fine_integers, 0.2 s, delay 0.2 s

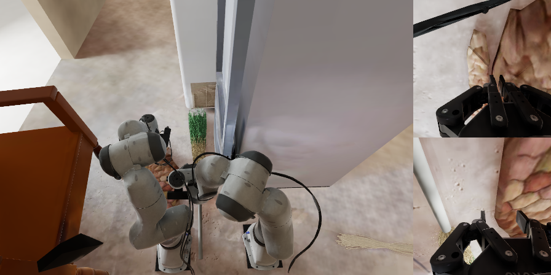R 311 202 56, 38 9 -92, 0 99 10, 56. L 524 373 31, 2 10 -99, -100 10 -1, 9. Camera -176 39 1238, 54 0 -84, -3 -100 -2
31069,20216,5584,328,27525,1383,5558,52403,37335,3103,-20562,22631,1005,907

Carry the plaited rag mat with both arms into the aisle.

31227,20341,5551,353,27498,1402,5597,52383,37337,3097,-20569,22630,1009,13
